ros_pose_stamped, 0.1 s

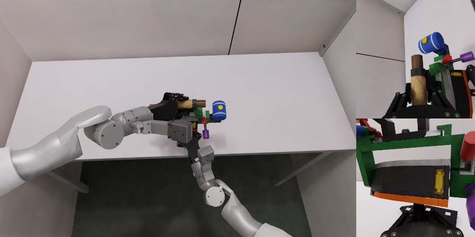R 525 -15 106, 91 37 20, 37 -93 1, 0. L 514 -20 266, 55 -70 -46, -65 -1 -76, 25. Camera 147 -7 867, 47 1 -88, 0 -100 -1
right_pose: {position: {x: 0.5251, y: -0.0150, z: 0.1063}, orientation: {x: -0.619, y: -0.124, z: -0.762, w: 0.145}}
right_gripper: {position: 0.0000}
left_pose: {position: {x: 0.5138, y: -0.0195, z: 0.2662}, orientation: {x: -0.484, y: 0.704, z: -0.520, w: 0.031}}
left_gripper: {position: 0.0252}

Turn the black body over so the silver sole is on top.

right_pose: {position: {x: 0.5348, y: -0.0159, z: 0.1112}, orientation: {x: -0.609, y: -0.121, z: -0.770, w: 0.146}}
left_pose: {position: {x: 0.5138, y: -0.0195, z: 0.2662}, orientation: {x: -0.484, y: 0.704, z: -0.519, w: 0.030}}
left_gripper: {position: 0.0000}
